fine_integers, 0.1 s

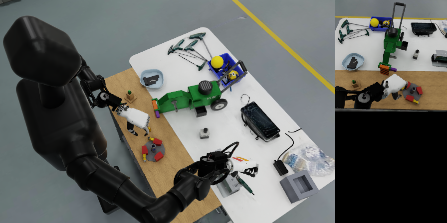R 504 -443 220, 5 -16 -99, 98 18 2, 24, tips -40 128 184, -44 175 203, -47 126 145, -65 132 133, -87 137 128. L 244 -28 97, -19 -52 -84, 80 -58 18, 34, tips 36 104 196, 38 173 208, 41 119 149, 61 124 139, 84 127 136. Camera 92 -569 1270, 24 44 -86, 87 -49 0
50428,-44298,21973,19141,23000,-1380,2445,-4040,12822,18427,-4370,17496,20263,-4651,12567,14494,-6497,13155,13281,-8736,13685,12843,24444,-2810,9725,24164,11522,-5682,3413,3587,10417,19645,3840,17283,20820,4121,11898,14913,6134,12389,13926,8417,12665,13618

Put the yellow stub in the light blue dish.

50420,-44295,21950,19131,23013,-1390,3042,-4035,12887,18401,-4370,17493,20263,-4653,12566,14497,-6497,13155,13281,-8736,13685,12843,24932,-498,8480,22885,13066,-6214,3382,3593,10489,19644,3846,17206,20820,4119,11899,14909,6131,12390,13919,8418,12665,13620
